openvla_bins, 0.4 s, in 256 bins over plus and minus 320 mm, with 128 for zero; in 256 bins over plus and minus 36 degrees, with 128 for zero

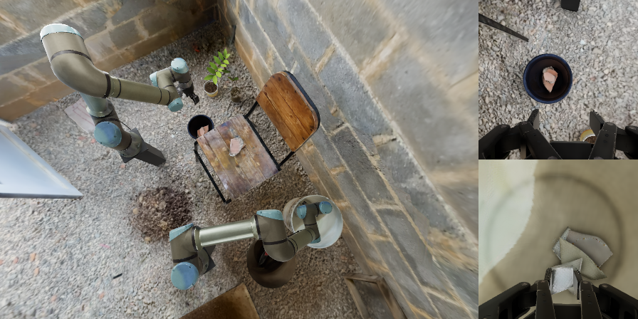R 497 369 1504, -7 26 96, -74 -66 13, 33. L -304 -386 1300, -2 26 97, -73 -67 16, 73. Camera 1620, -1 -19 -98

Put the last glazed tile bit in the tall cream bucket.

128 128 128 128 128 127 146 128 128 128 128 128 128 215
